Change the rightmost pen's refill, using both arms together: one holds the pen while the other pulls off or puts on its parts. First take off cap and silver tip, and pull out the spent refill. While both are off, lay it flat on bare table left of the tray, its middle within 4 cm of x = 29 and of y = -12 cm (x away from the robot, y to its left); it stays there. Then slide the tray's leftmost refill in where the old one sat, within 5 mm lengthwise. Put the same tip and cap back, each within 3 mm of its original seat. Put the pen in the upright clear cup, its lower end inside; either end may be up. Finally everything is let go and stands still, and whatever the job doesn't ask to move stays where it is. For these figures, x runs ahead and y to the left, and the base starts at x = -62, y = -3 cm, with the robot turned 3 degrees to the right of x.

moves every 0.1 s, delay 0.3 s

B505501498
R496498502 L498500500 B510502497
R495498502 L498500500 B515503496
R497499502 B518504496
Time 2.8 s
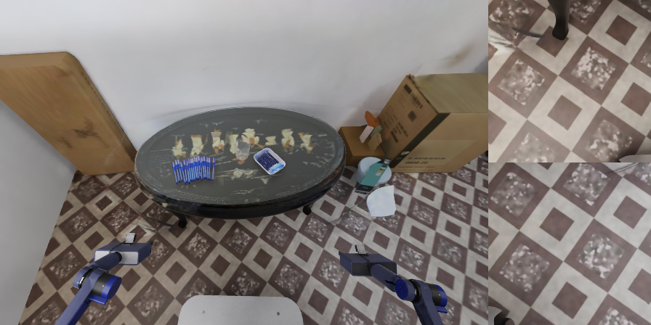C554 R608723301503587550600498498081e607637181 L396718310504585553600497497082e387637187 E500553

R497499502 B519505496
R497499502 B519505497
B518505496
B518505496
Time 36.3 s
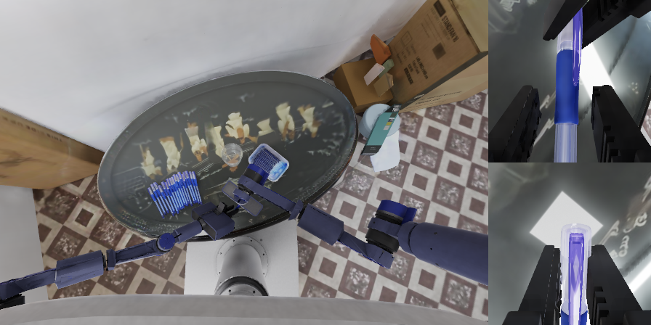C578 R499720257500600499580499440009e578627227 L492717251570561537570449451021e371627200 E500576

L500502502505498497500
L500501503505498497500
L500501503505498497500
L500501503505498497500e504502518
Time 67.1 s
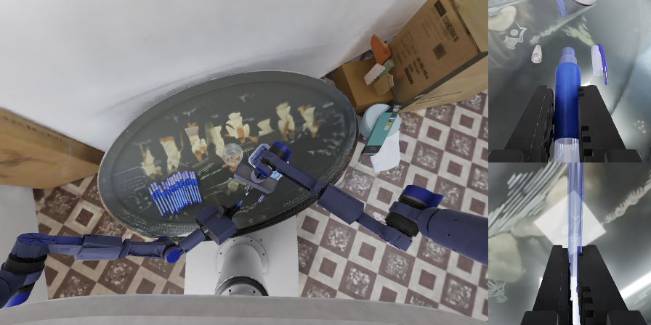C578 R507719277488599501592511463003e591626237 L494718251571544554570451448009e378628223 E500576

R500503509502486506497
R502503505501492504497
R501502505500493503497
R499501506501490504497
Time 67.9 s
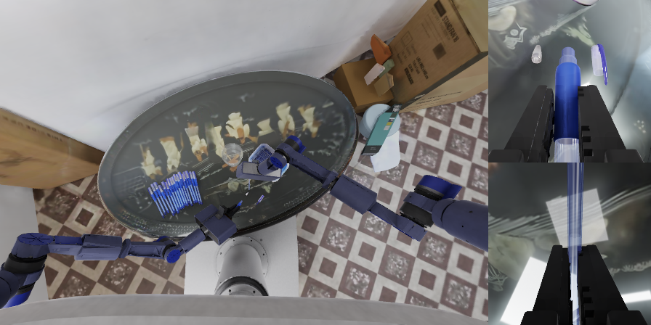C578 R506721282473596498596527497003e599624242 L494718251571544554570451448009e378628223 E500576

R499500505501494503497
R499501504500494502497
R500501503500495502497
R499500503501495503497
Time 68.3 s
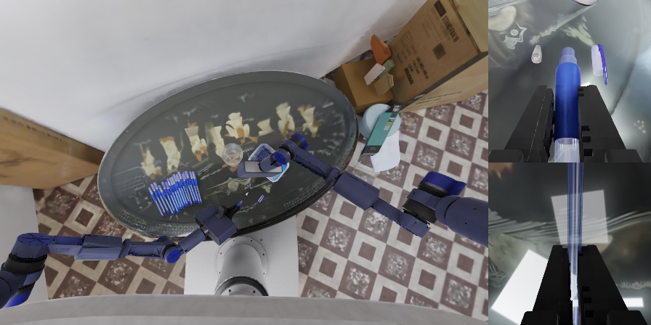C578 R506721284468595497594532508003e600623244 L494718251571544554570451448009e378628223 E500576

R500500503501495502497
R500500503500496501497
R500500503500497502497
R500500502500498502497
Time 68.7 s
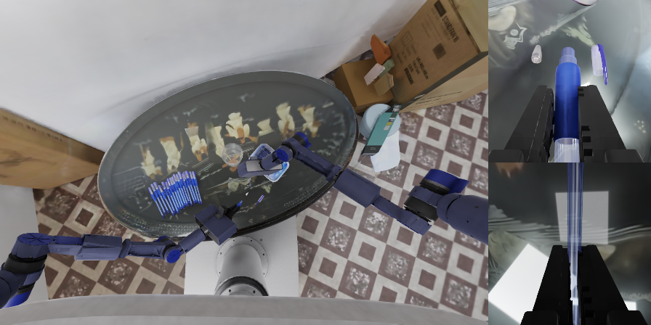C578 R506721286465594495592535516003e600623245 L494718251571544554570451448009e378628223 E500576

R499500501500497501497
R500501502500496501497
R499500503501496502497
R500500502501497502497
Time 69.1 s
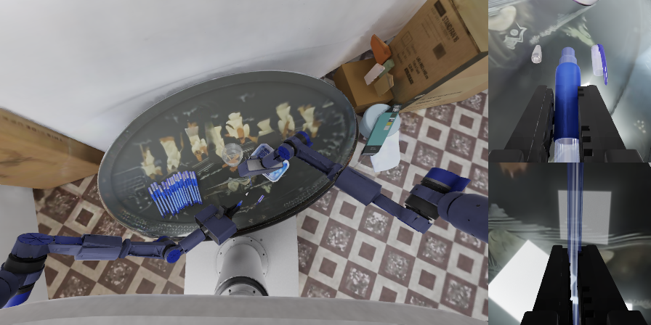C578 R506722286464593493591537521003e600622246 L494718251571544554570451448009e378628223 E500576

R500501502500497501497
R500501503500496501497
R499500503500496502497
R499500502500497502497
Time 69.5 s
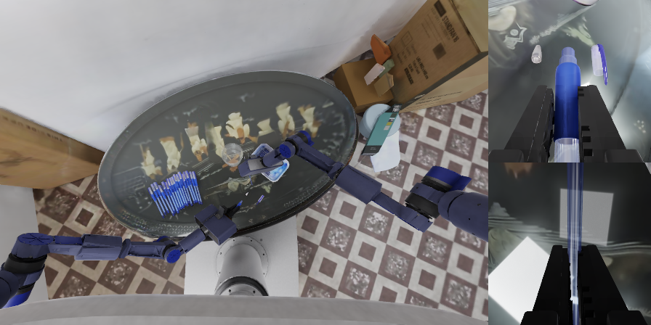C578 R506722287462592492589539526003e600622247 L494718251571544554570451448009e378628223 E500576

hold
hold
hold
hold
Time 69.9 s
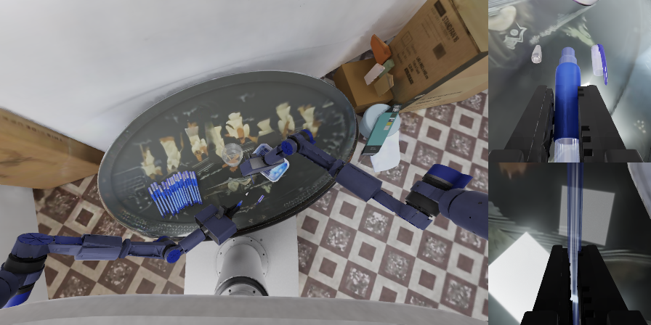C578 R506722288461591490587540530003e600621248 L494718251571544554570451448009e378628223 E500576

R499502499
R499505499
R498505499
R498505499
R499505499
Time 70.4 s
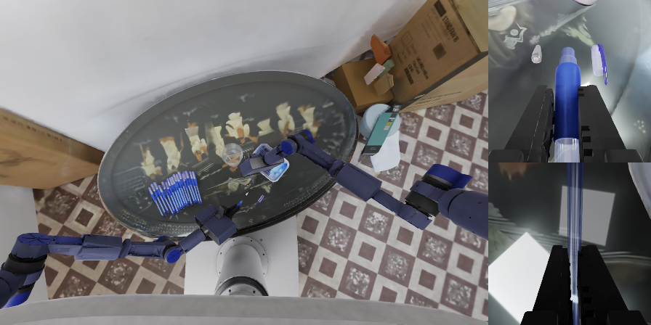C578 R506723288461591491587540530003e599621248 L494718251571544554570451448009e378628223 E500576

R499504499
R499503499
R498503499
R499503499
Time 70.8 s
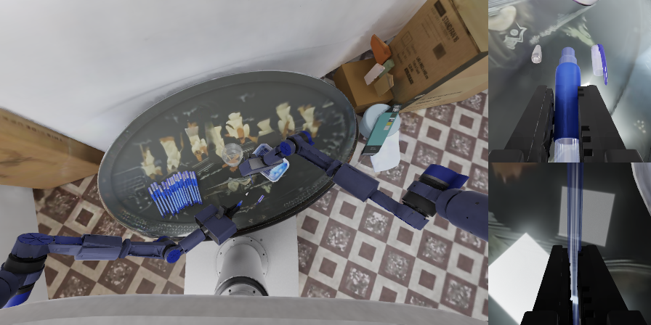C578 R505725288461591491587540530003e598621248 L494718251571544554570451448009e378628223 E500576

R499502499
R499502499
R499503499
R500503500
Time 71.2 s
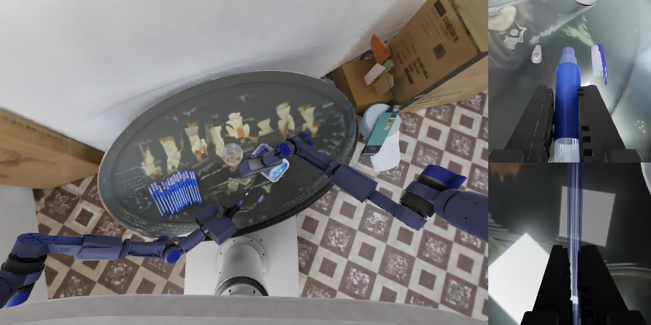C578 R505726288461591491587540530003e597622248 L494718251571544554570451448009e378628223 E500576

R500501500
R500501500
R500502500
R499503499
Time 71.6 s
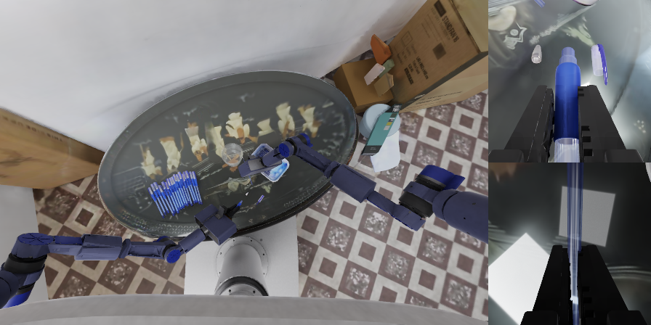C578 R505727288461591491587540530003e596622248 L494718251571544554570451448009e378628223 E500576

R499502500
R500501501
R500501502
R500501502
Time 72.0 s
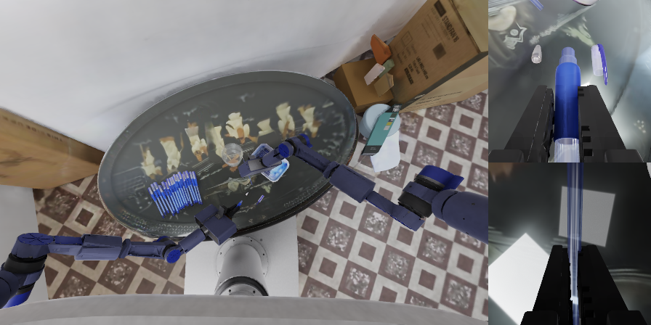C578 R505728287461591491587540530003e596622248 L494718251571544554570451448009e378628223 E500576

R500500501500500500514
R500500500500500500505
hold
hold
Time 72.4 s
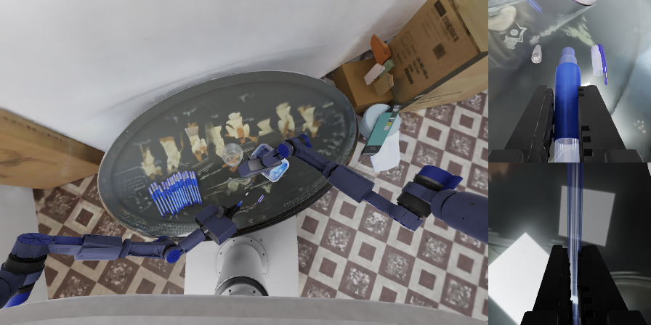C578 R505728288461591490587540530007e595622248 L494718251571544554570451448009e378628223 E500576

hold
hold
hold
hold
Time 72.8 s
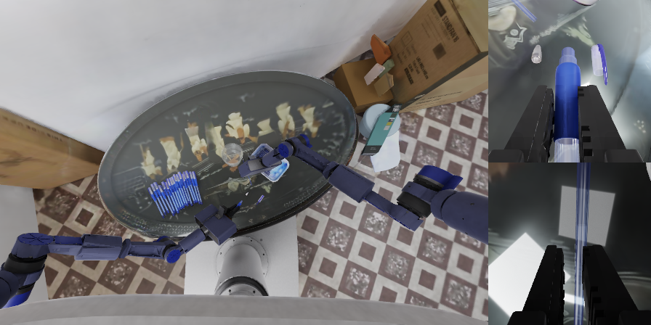C578 R505728288461591490587540530007e596622248 L494718251571544554570451448009e378628223 E500576

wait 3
R502495498
R504490496
R503493498
R506494500501498499500
R508490502502497498500
R509489502502497497500
R508491502501497498500
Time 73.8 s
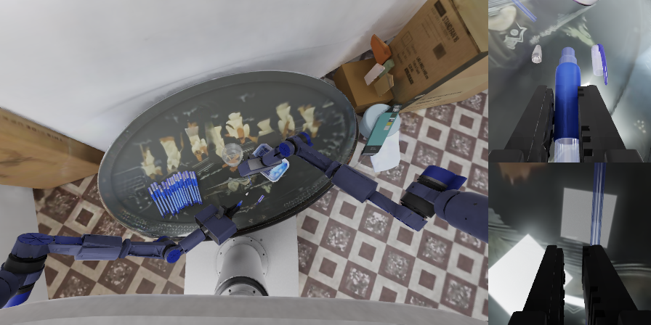C578 R505724287460591491586541531007e599622248 L494718251571544554570451448009e378628223 E500576

R506493503502495497500
R506493505503493494500
R507495507505491492500
R508498507505490492500
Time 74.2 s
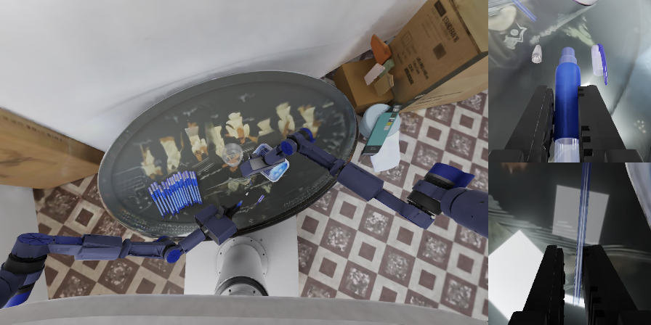C578 R508721288465593491586536536007e601620250 L494718251571544554570451448009e378628223 E500576

R506500505503493495500
R504499506503494495500
R504499507504492494500
R504499507504492494500
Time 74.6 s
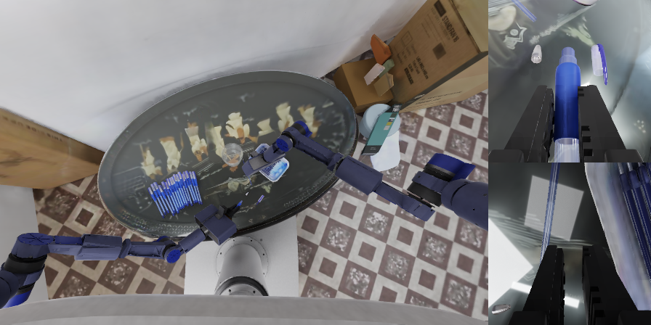C578 R512719291475597493584525548007e599618254 L494718251571544554570451448009e378628223 E500576

R504500506503493495500
R504500505503493495500
R503500505503494495500
R502500504503494496500
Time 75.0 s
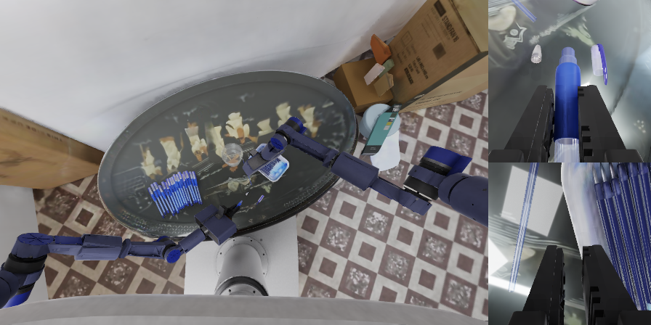C578 R514719293484599495580516558007e596616257 L494718251571544554570451448009e378628223 E500576

R503501504502495496500
R503502503502496496500
R502501503502496497500
R502501503502496497500
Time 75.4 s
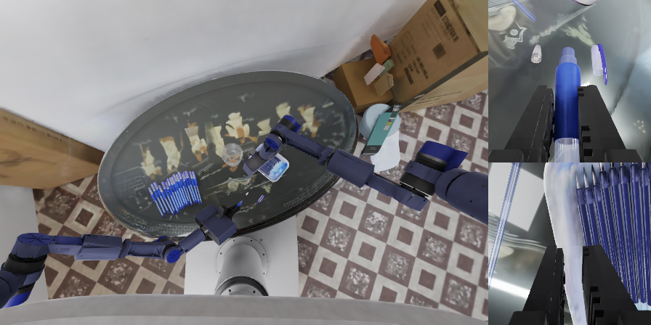C578 R515720295491600498575508565007e593614259 L494718251571544554570451448009e378628223 E500576

R502501503502496497500
R502501502502496498500
hold
R501501501501498498500
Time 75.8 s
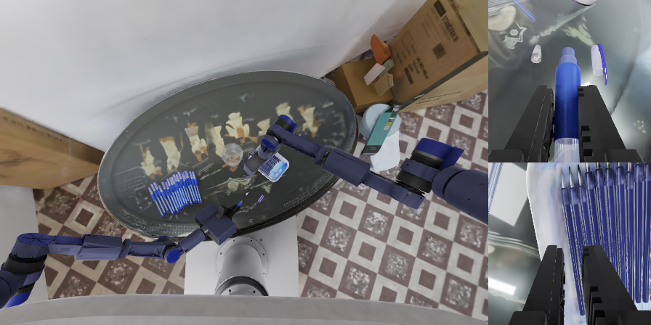C578 R516720296496600500572503570007e591614260 L494718251571544554570451448009e378628223 E500576

R502501501501498497500
R501501501501498498500
R501502502501497498500
R501502501501497498500
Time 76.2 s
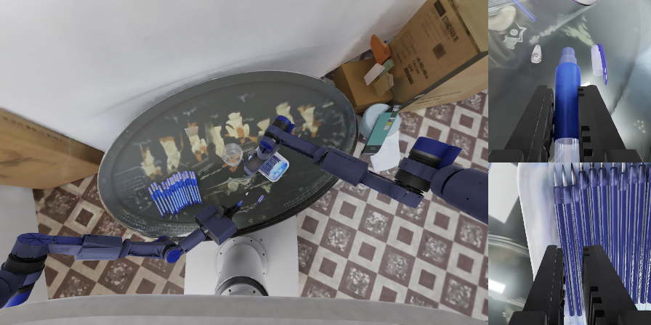C578 R517721296499600502569500572007e590613260 L494718251571544554570451448009e378628223 E500576

R501501501501498498500
R502501501501498498500
R501501502501497498500
R501502501501497498500
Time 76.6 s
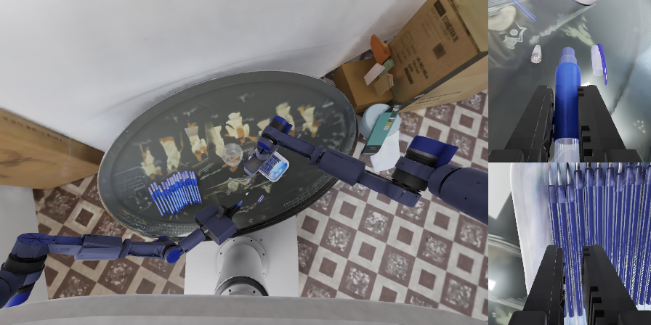C578 R517721297502600503567497574007e588613261 L494718251571544554570451448009e378628223 E500576

R501501501
hold
hold
hold
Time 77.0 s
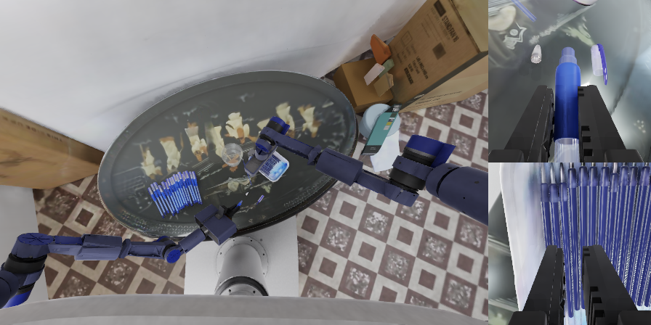C578 R518722297504600504564494577007e587612261 L494718251571544554570451448009e378628223 E500576

hold
R500503500501499500500
R500505500
R500505499
R500505499
R499504500
R499504500
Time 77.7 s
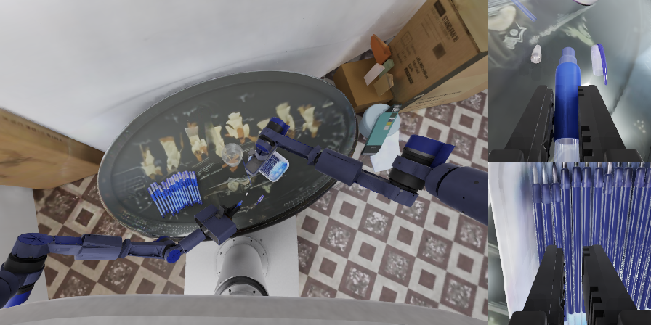C578 R518723298504600505563493577007e586612261 L494718251571544554570451448009e378628223 E500576

R500503500
R500503500
R500503500
R499503499
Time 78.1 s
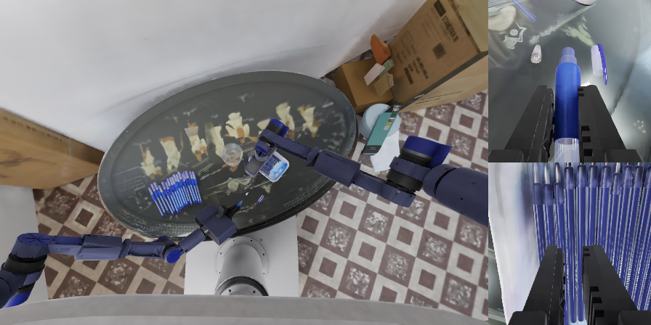C578 R518725298505600505563493577007e585612260 L494718251571544554570451448009e378628223 E500576

R500502499
R499502500500499500500
R500502501
R500502500
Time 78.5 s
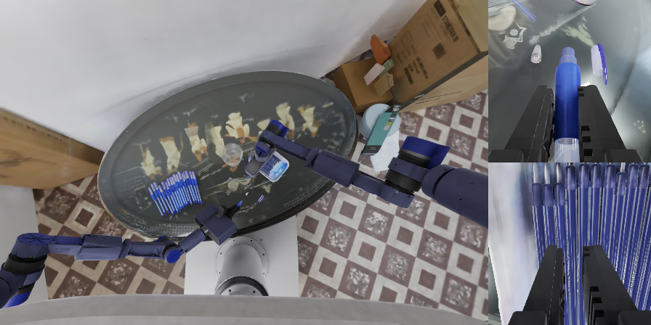C578 R518726297505600505563493577007e585612260 L494718251571544554570451448009e378628223 E500576

R500503500
R499503499
R499502499
R500502500
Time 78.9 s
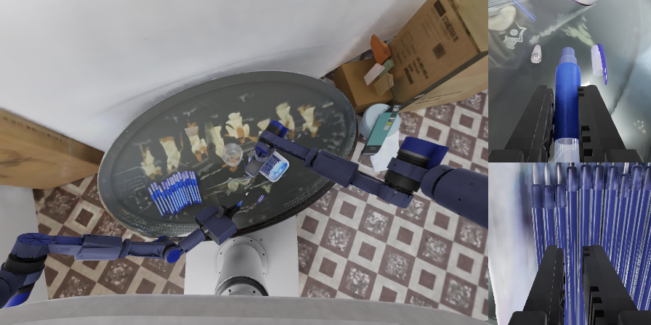C578 R518727298505600505562493578007e584612260 L494718251571544554570451448009e378628223 E500576

R500502500
hold
hold
hold
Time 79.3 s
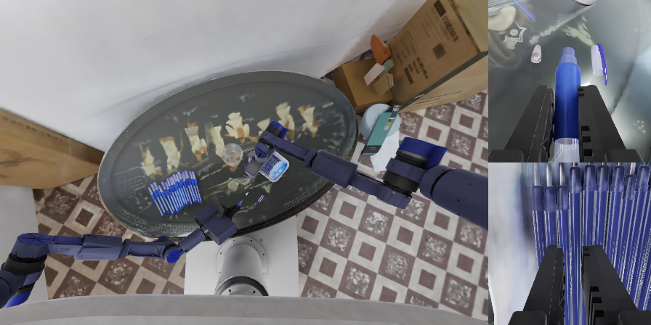C578 R518728297505600505562493578007e583613260 L494718251571544554570451448009e378628223 E500576

hold
R500502500
R500504500
R500504500
R500503500
R500503500
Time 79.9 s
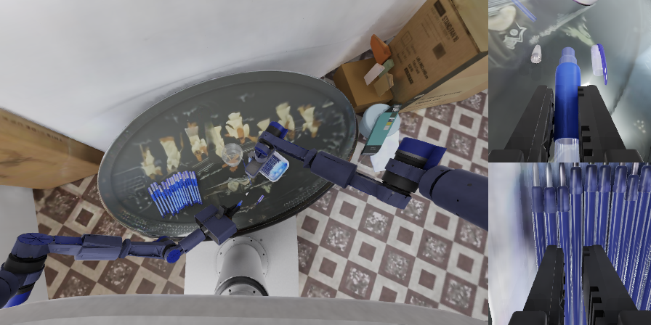C578 R518729297505600505562493578007e583613259 L494718251571544554570451448009e378628223 E500576

R500503500
R501502503
R502500505
R504499506
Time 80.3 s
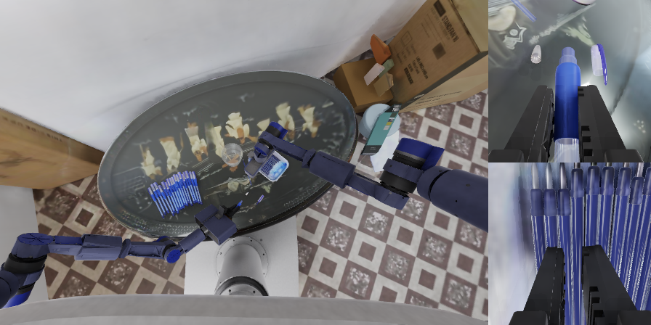C578 R517729298504600506562493578007e582612259 L494718251572544554570451448009e378628223 E500576

R505499505
R506501505
R506502505
R504501504
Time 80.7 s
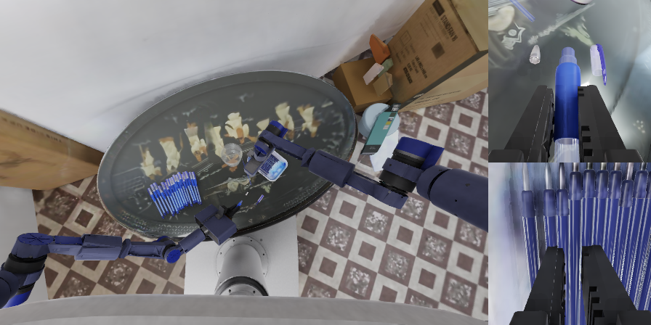C578 R518729299504600505562494578007e581612260 L494718251571544554570451448009e378628223 E500576

R502500504
R503499501
R504497497
R501496499
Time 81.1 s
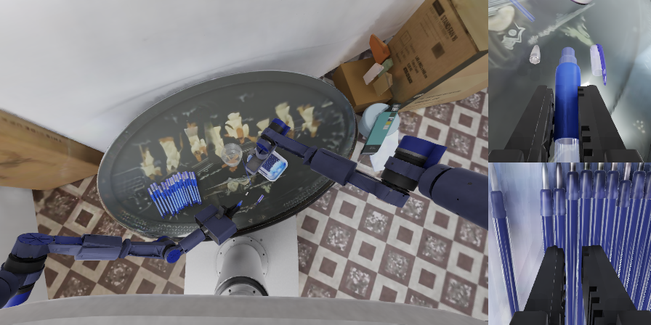C578 R519729301504600505562494578007e582612260 L494718251571544554570451448009e378628223 E500576

R497495502
R497497500
R498499496
R498500495
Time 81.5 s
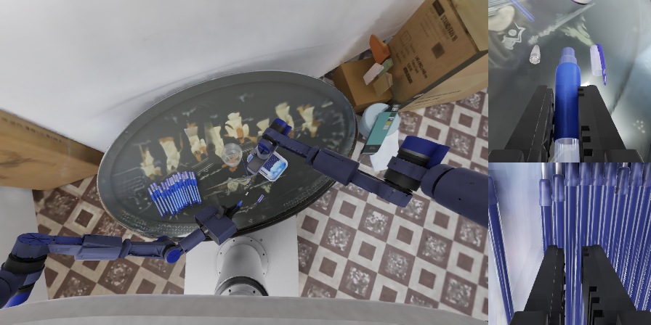C578 R520729301504600505562493578007e584612260 L494718251571544554570451448009e378628223 E500576

R498501496
R498501497
R498500497
R498500496
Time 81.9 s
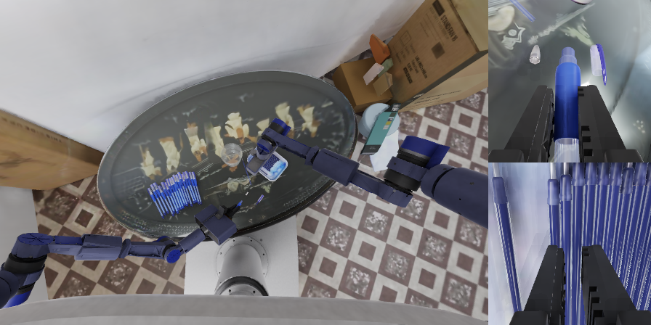C578 R520728300504600506562493578007e584612260 L494718251571544554570451448009e378628223 E500576

R499500498
R499500499
R499500498
R499500498
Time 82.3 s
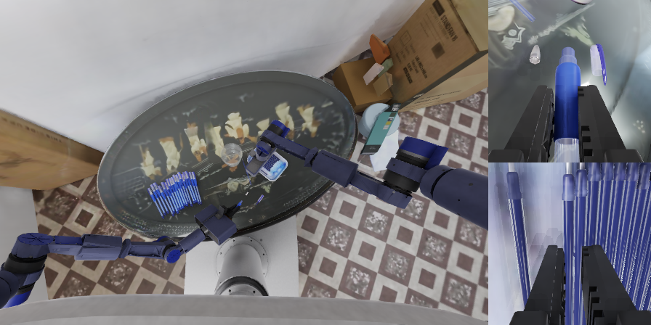C578 R519728299504600505562493578007e583612260 L494718251571544554570451448009e378628223 E500576

R498500498
R498500498
R499500498
R499500498
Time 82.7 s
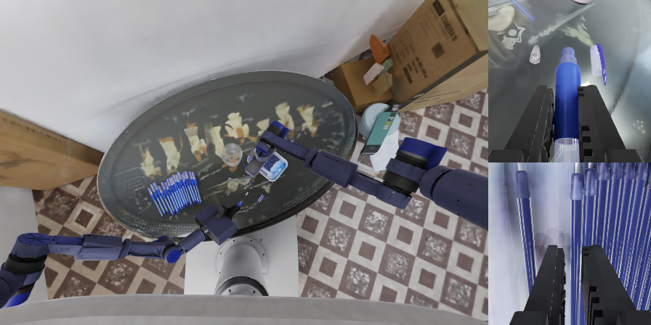C578 R518728298504600506562493578007e583613260 L494718251571544554570451448009e378628223 E500576

R499500498
R499500498
R499500498
R498500498
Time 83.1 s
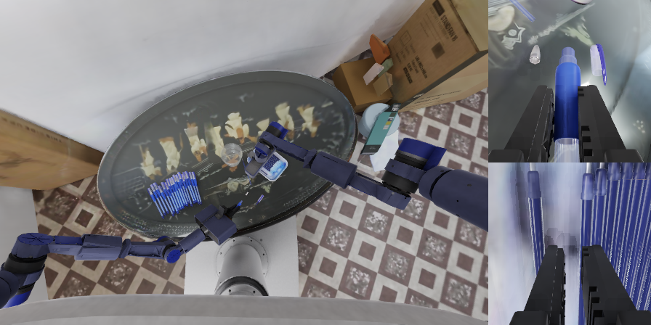C578 R518728297504600505562493578007e583613259 L494718251571544554570451448009e378628223 E500576

R498500498
hold
hold
hold
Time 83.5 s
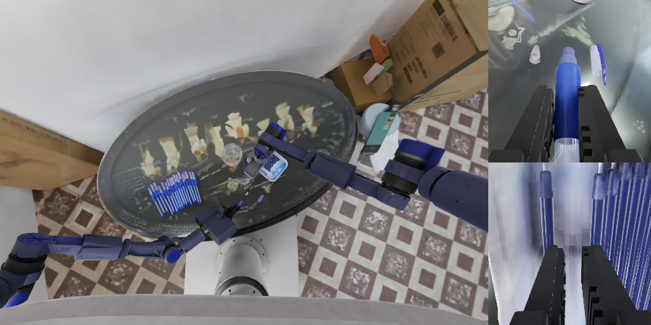C578 R517728297504600506562493578007e583613259 L494718251571544554570451448009e378628223 E500576

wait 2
R500501499
R500503500
R500504501
R500504501
R500503500
R500501502
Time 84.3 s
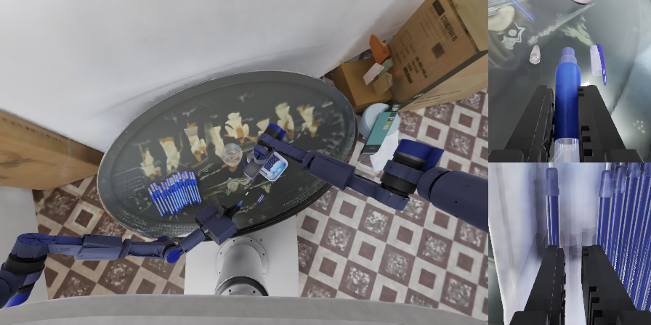C578 R517729296505600505562493578007e582613259 L494718251571544554570451448009e378628223 E500576

R501500504
R501500504
R502500503
R503499499
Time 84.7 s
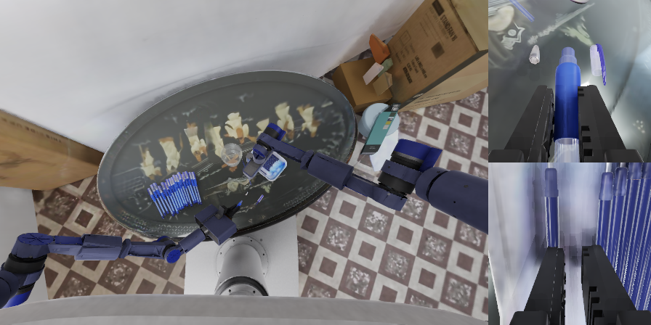C578 R516729297504600505562493578007e581613259 L494718251571544554570451448009e378628223 E500576

R503498497
R501496499
R497495502
R497497501499500500500
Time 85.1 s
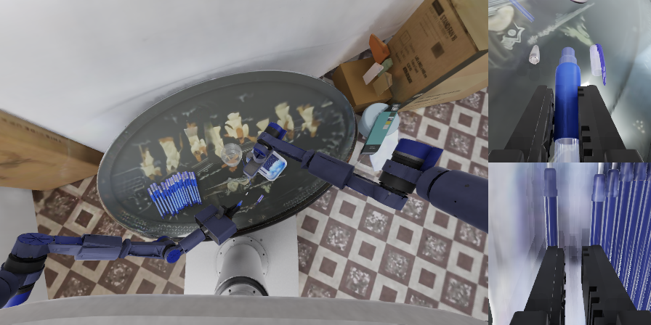C578 R517729297504600506562493578007e581613259 L494718251571544554570451448009e378628223 E500576

R498499499498500501500
R499500497
R499500497498500501500
R499501498498500502500
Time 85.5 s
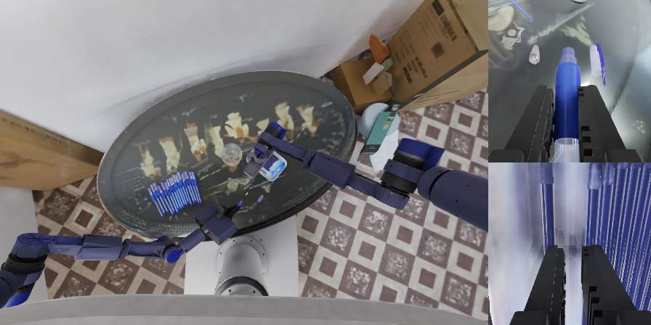C578 R517728297504600504562494578007e582613259 L494718251571544554570451448009e378628223 E500576

R499501498
R500501498498500501500
R499500498
R499500498498500501500
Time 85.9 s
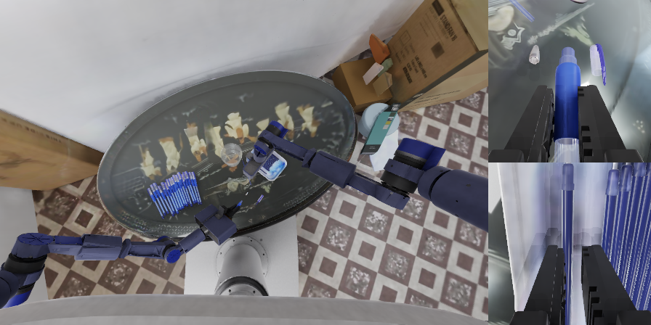C578 R516728296502600502562497578007e582613259 L494718251571544554570451448009e378628223 E500576

hold
hold
hold
hold
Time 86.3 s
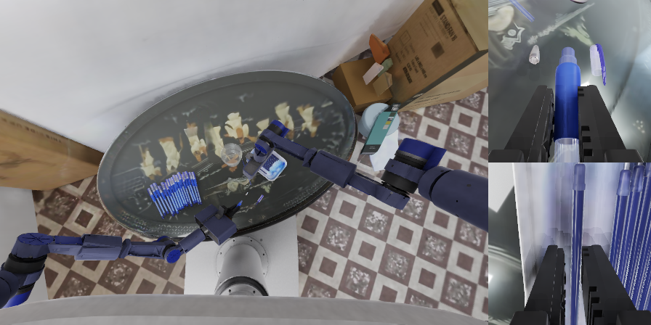C578 R515728295500600500562500578007e582613259 L494718251571544554570451448009e378628223 E500576

R501501500
R501501501
R501502501
R501502501
R502501501
R501501500
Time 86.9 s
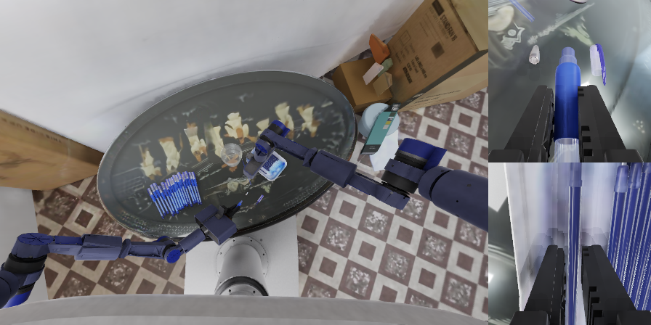C578 R516728295501600499562500578007e582613259 L494718251571544554570451448009e378628223 E500576

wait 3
R498500501
R497500501
R497500501
R498499501
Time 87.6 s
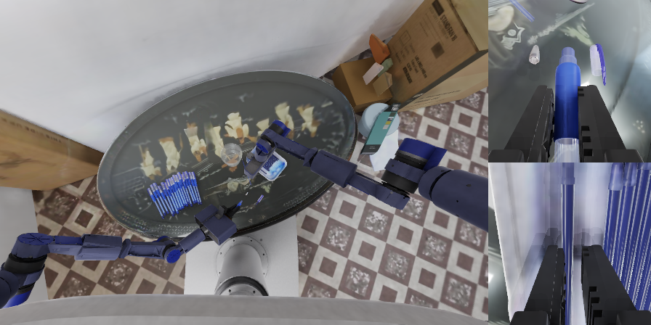C578 R517729296501600499562500578007e582613259 L494718251571544554570451448009e378628223 E500576

R500500500
R501502499
R501502499
R501502499
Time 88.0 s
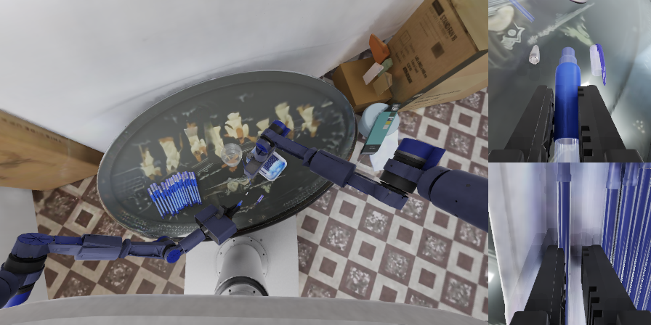C578 R516729296501600499562500578007e582612259 L494718251571544554570451448009e378628223 E500576

R501502499
R501502499
hold
hold
